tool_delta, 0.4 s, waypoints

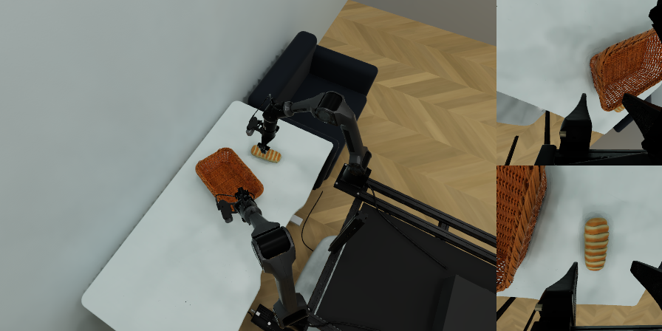R 90 1169 796, 0 100 1, 40 -1 91, 90. L -13 1144 476, -5 93 37, -31 -36 88, 66. Camera 1280, 0 86 50, 100 0 0

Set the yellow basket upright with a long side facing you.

R506501503501496499499 L490508510503498478499
